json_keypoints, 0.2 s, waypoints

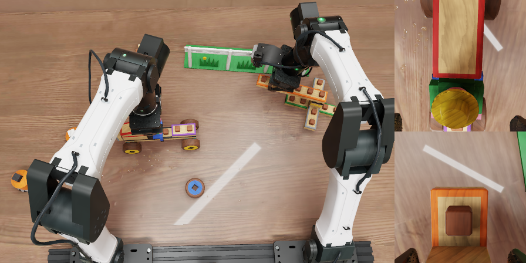R 449 -179 92, 8 25 -97, 95 -30 0, 53. L 316 145 152, 0 0 -100, 100 4 0, 66. Camera 20 38 903, 33 -1 -94, -2 -100 0
{"right": {"points": [440.2, -209.4, 207.7, 414.8, -168.5, 91.9, 484.0, -190.4, 91.8]}, "left": {"points": [315.5, 144.6, 272.1, 359.2, 146.3, 152.3, 273.0, 142.9, 151.9]}}

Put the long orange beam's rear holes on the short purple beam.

{"right": {"points": [437.4, -210.5, 209.3, 415.3, -171.4, 93.2, 477.9, -191.9, 93.1]}, "left": {"points": [315.6, 144.7, 271.8, 359.0, 146.4, 152.0, 273.2, 142.8, 151.6]}}
